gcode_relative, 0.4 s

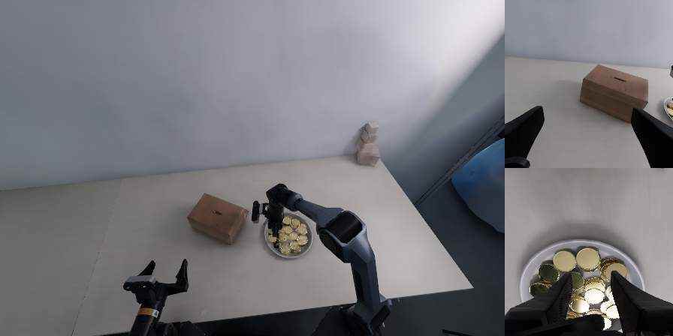R 345 -85 57, -2 1 -100, 98 -17 -2, 44. L 175 278 194, 96 -12 -27, -9 -99 12, 100. Camera -64 16 915, 64 -3 -77, -8 -100 -3

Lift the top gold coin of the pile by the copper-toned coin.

T1 G91 G1 X-1.9 Y-0.7 Z-3.7 A-0.3 B0.4 C0.2 S43.6
